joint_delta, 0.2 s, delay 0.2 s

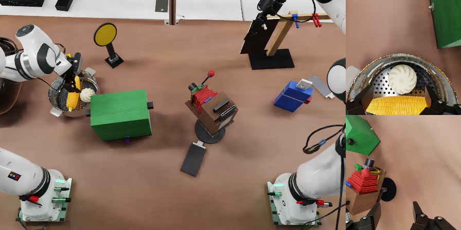R joints 9 20 0 -83 25 86 -54, 559 -313 347, -34 39 -86, 79 -38 -49, 56. L joints -21 -1 13 -146 -21 146 98, 449 435 131, 1 -21 -98, -100 -1 0, 84. Camera -151 -7 1105, 42 0 -91, 2 -100 1

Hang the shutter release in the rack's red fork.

R500433504355599557572501 L500500500500500500500501
